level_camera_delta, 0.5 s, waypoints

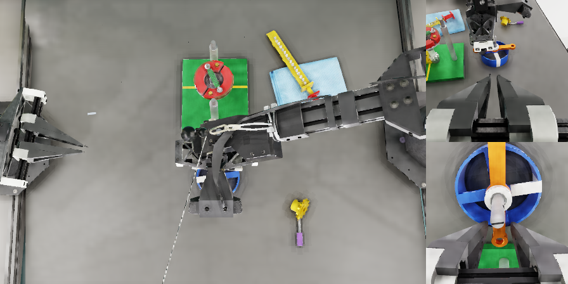R -10 758 116, 1 100 0, -100 1 -1, 23. L -241 593 110, 92 36 -13, -13 -1 -99, 5. Camera 805, -3 98 20, 100 3 0

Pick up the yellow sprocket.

R494467499500500504501 L500500500500500500499
